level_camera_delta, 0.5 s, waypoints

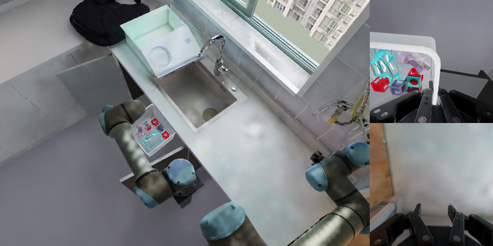R 570 985 245, 14 99 10, -61 0 80, 60. L -401 1679 809, 37 91 20, -68 12 72, 5. Camera 1928, 0 91 42, 100 0 0

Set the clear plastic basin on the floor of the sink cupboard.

R500500500500500500499 L536576556501491500495
